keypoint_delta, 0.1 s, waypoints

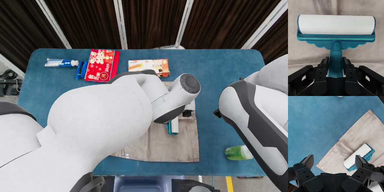R 308 614 204, -7 100 7, -76 -1 -65, 85. L 83 768 214, -17 99 -1, -2 -1 -100, 28. Camera 858, 1 93 37, 100 -1 0

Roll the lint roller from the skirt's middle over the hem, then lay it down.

R497500491487499508500501507 L499498500499500529498499473
